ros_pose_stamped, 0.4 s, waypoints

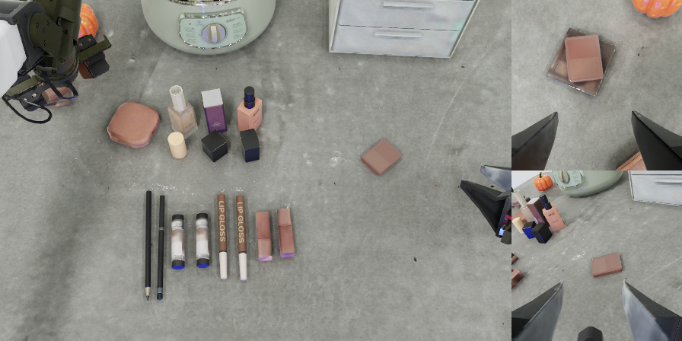R 322 -307 117, 66 65 -38, 58 -76 -29, 47. L 518 285 82, 39 26 -88, 58 -81 1, 60. Camera 21 -10 703, 48 0 -88, -1 -100 0
right_pose: {position: {x: 0.3219, y: -0.3074, z: 0.1173}, orientation: {x: -0.808, y: -0.187, z: -0.476, w: 0.292}}
right_gripper: {position: 0.0471}
left_pose: {position: {x: 0.5185, y: 0.2850, z: 0.0816}, orientation: {x: -0.924, y: -0.297, z: -0.232, w: 0.068}}
left_gripper: {position: 0.0603}

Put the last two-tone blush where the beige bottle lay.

right_pose: {position: {x: 0.3221, y: -0.3075, z: 0.1174}, orientation: {x: -0.808, y: -0.188, z: -0.476, w: 0.291}}
right_gripper: {position: 0.0483}
left_pose: {position: {x: 0.5519, y: 0.3226, z: 0.0610}, orientation: {x: -0.911, y: -0.333, z: -0.226, w: 0.087}}
left_gripper: {position: 0.0613}
